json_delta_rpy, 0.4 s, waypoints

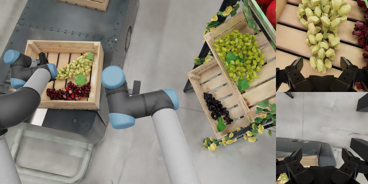R 465 84 839, 5 -4 -100, -100 -9 -5, 85. L 659 582 525, 21 -37 -91, -88 -47 -1, 80. Camera 168 -42 1788, 35 7 -93, 20 -98 0

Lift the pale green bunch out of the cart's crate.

{"right": {"position": {"x": 0.1, "y": 0.0, "z": 0.1}}, "left": {"position": {"x": -0.3, "y": -3.9, "z": -16.3}, "rotation": {"roll": -0.2, "pitch": 0.5, "yaw": 0.0}}}
